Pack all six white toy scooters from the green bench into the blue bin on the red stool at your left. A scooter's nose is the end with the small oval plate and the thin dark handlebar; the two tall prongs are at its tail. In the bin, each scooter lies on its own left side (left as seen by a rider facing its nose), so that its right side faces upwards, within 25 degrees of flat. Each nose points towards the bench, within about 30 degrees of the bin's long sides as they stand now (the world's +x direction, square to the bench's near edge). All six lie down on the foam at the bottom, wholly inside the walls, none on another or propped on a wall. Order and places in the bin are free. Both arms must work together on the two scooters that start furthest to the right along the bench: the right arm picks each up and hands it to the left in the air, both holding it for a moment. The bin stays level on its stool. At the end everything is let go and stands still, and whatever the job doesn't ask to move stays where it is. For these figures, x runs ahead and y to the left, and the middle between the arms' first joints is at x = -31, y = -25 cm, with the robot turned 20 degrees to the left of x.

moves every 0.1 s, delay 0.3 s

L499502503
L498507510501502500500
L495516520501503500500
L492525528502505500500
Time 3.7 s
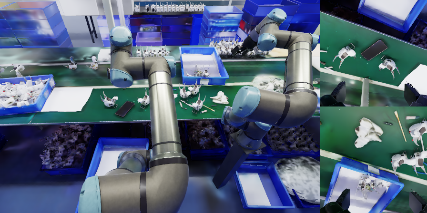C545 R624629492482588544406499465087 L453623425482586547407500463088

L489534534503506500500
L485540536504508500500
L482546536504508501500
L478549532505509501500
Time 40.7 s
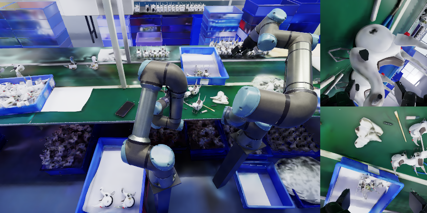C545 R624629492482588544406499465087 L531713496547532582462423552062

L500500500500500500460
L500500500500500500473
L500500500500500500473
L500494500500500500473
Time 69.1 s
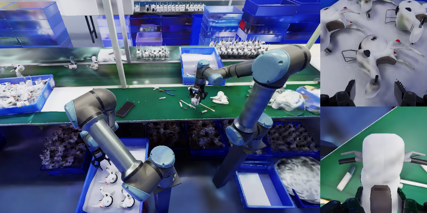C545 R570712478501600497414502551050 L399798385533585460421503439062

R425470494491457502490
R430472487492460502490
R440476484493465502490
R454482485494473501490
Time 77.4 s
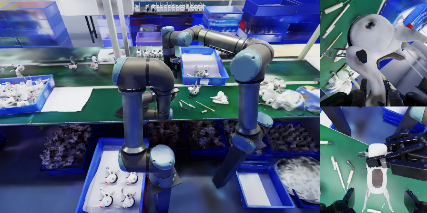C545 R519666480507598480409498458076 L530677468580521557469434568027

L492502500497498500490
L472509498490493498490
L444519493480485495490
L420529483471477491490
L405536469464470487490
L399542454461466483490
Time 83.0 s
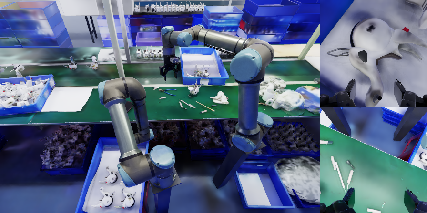C545 R519666480507598480409498458076 L439804419504600494418500442061

L499492500
L499497500
hold
hold
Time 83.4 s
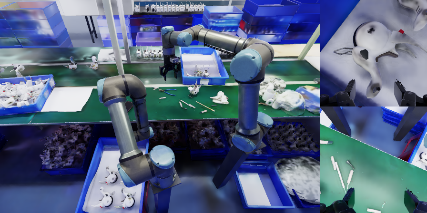C545 R519666480507598480409498458076 L438798419504600494418500442061

R503502504500502500500
R511509516502509499500
R524519533504520499500
R537529548506530498500
R550535556507537498500
R560540559507541498500
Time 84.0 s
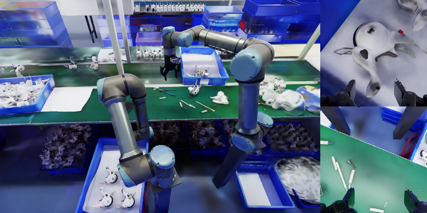C545 R522668483506598481407499464076 L438798419504600494418500442061

R569542558508544498500
R574542553508546498500
R575539545507545498500
R571535536506541498500
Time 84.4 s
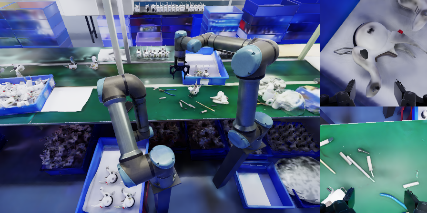C545 R540681503502599488401503510076 L438798419504600494418500442061

R563529526505535499500
R549522517505527499500
R532513510503517500500
R514506505502508500500
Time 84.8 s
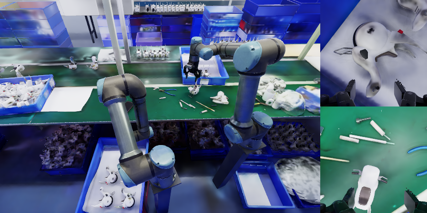C545 R567695518500600496421502561076 L438798419504600494418500442061

R504501502
hold
hold
hold
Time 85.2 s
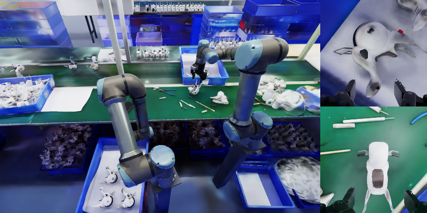C545 R578700522500600500435500576076 L438798419504600494418500442061

R499516502
R499551503
R499582500499499500500
R500576496
R500540496
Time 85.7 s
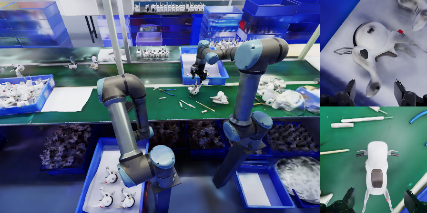C545 R577703522500600501435499576076 L438798419504600494418500442061

R500512498
hold
hold
hold
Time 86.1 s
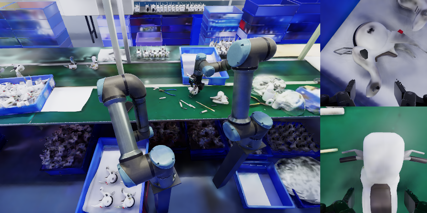C545 R577724522500600500435500576076 L438798419504600494418500442061

R500501500500500500460
R500500500500500500460
R500500500500500500460
R500500500500500500460
R500500500500500500460
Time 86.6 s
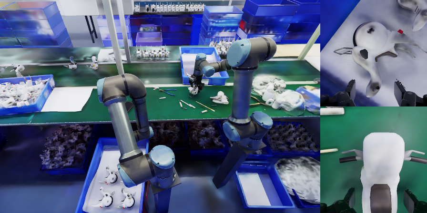C545 R577724522500600500435500576065 L438798419504600494418500442061

R500500500500500500460
R500494500500500500460
R500488500
R500482500
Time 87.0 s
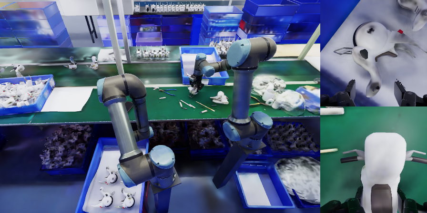C545 R577724522500600500435500576050 L438798419504600494418500442061

R500481501
R500482501
R499483501
R500489501
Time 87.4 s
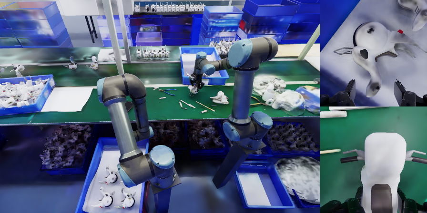C545 R577721521500600499435500576050 L438798419504600494418500442061

R500494501
R500498501
R500498501
R500498501
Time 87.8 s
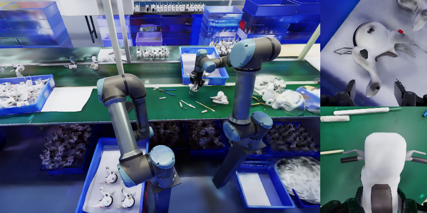C545 R577716521500600500435500576050 L438798419504600494418500442061

R500498501
hold
hold
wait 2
R495499499500497500490
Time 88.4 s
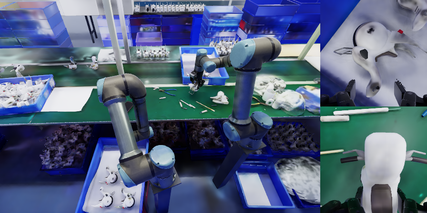C545 R577716521500600500435500576050 L438798419504600494418500442061

R483495493499490501490
R464489484499480503490
R446484474499471504490
R433479465499463506490
R426475455499458507490
R424473447498455508490
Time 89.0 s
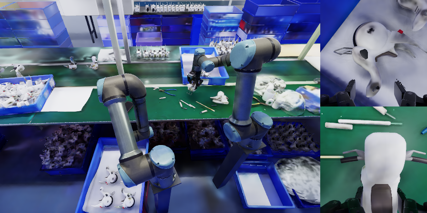C545 R569713518498600499423499564050 L438798419504600494418500442061

R426471441499454508490
R431472439499455507490
R440473439500459507490
R451477445500465507490
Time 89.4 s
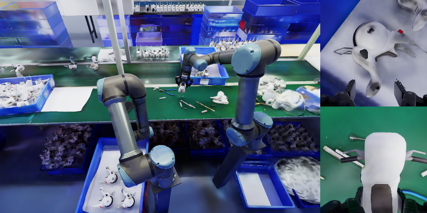C545 R542704502490599494402491517050 L438798419504600494418500442061

R464482455500473506490
R478489472500483504490
R491495487500493501490
R498499497
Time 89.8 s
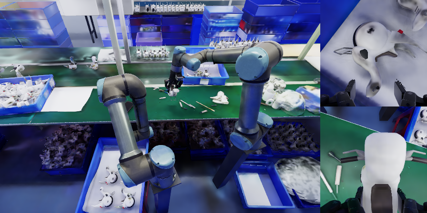C545 R521695481486598488407482468050 L438798419504600494418500442061

hold
hold
hold
hold
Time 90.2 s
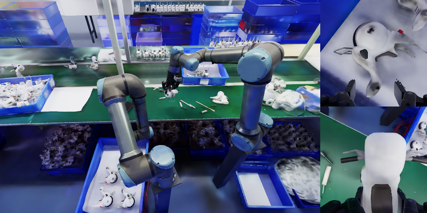C545 R517693476485598486411481458050 L438798419504600494418500442061

L502497501501501499500
L506490505503505496500
L513478510507510493500
L520467514511515490500
L526456517515519488500
L530446519519522488500
L533437519522524488500
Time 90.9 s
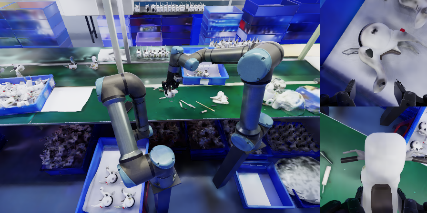C545 R517693476485598486411481458050 L441793422509600499414508449061

L535431518526526489500
L536426516528527490500
L536425511530527493500
L534425507530525495500
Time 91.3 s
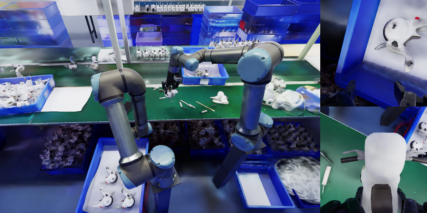C545 R517693476485598486411481458050 L452773428527595518407531480061

L532429503529523497500
L528435501527520498500
L524446498523516499500
L518460497518512499500
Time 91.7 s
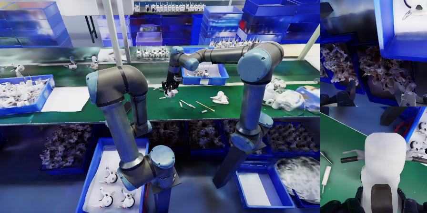C545 R517693476485598486411481458050 L465745432545580539411538525061

L511475497511507500500
L505490499505503500500
L501498499
hold
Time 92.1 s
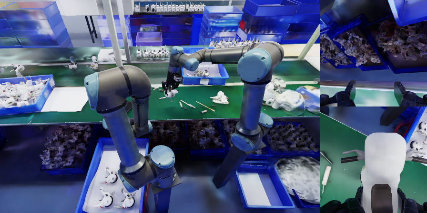C545 R517693476485598486411481458050 L473727432555567550419529551061

hold
hold
L504494507504503502500
L514477525515512507500
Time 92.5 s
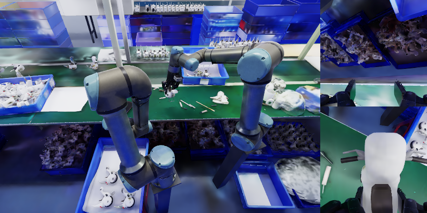C545 R517693476485598486411481458050 L474725431556565551420528553061

L530452546530523513500
L548429559544533518500
L564414557552537520500
L575408546556538520500
L577414528553535517500
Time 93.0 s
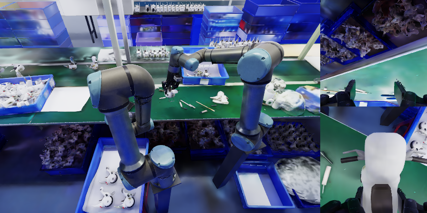C545 R517693476485598486411481458050 L481714442559558555430504571061

L567429513545529513500
L545454504529519508500
L520479501513508503500
L505495500503502501500
